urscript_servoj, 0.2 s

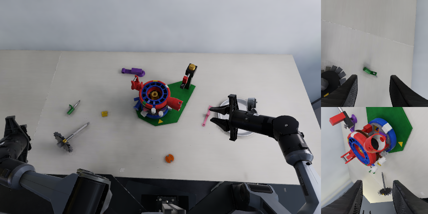R joints -8 66 -40 62 57 25, 253 -155 244, 41 71 -57, -67 -19 -71, 35. L joints 77 58 -39 -40 50 -6, 154 511 239, 60 37 -71, 74 7 67, 37. Camera -17 24 871, 42 2 -91, 5 -100 0
servoj([-0.1468, 1.1535, -0.6908, 1.0828, 0.9863, 0.4326]) # right
rq_move(165) # right
servoj([1.3391, 1.0075, -0.6843, -0.6917, 0.8683, -0.1084]) # left
rq_move(160) # left

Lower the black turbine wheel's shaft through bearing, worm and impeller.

rq_move(164) # right
servoj([1.4744, 1.1059, -0.5923, -0.7855, 0.8571, -0.1464]) # left
rq_move(159) # left
